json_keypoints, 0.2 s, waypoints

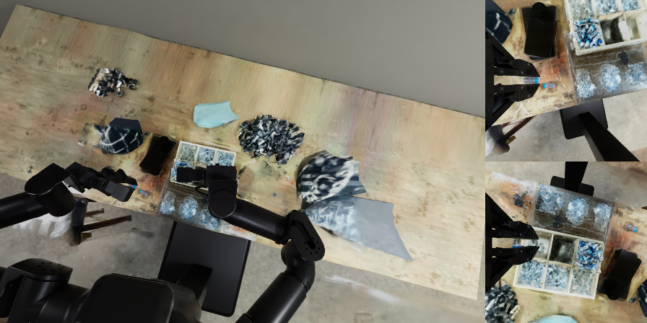R 387 -36 105, -2 14 -99, 97 24 1, 14. L 284 281 79, 0 -18 -98, -98 19 -4, 14. Camera 327 -162 1086, 16 5 -99, 26 -97 0
{"right": {"points": [389.4, -52.4, 223.8, 370.3, -39.6, 104.8, 403.3, -31.5, 105.2]}, "left": {"points": [283.5, 302.5, 197.4, 266.8, 284.4, 78.7, 300.6, 277.7, 80.0]}}

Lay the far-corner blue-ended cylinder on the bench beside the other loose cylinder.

{"right": {"points": [387.5, -42.9, 191.3, 374.1, -28.8, 72.5, 393.6, -24.1, 72.5]}, "left": {"points": [268.1, 345.0, 174.3, 255.8, 331.8, 55.2, 275.3, 327.7, 55.3]}}
